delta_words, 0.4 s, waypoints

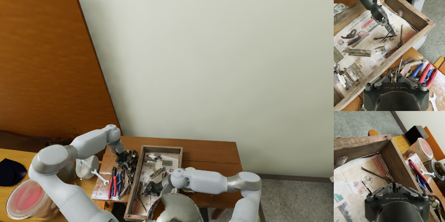R -144 1136 340, -74 67 -6, -58 -59 56, 8. L -246 1065 469, 24 93 -27, -75 0 -66, 13. Camera 1200, 0 74 68, 100 0 0

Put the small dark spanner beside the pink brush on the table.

R right 41 up 39 away 2 tipnear 5 cw 8 tipright 2 close 8 L right 8 down 2 near 14 tipaway 1 tipleft 1 open 1
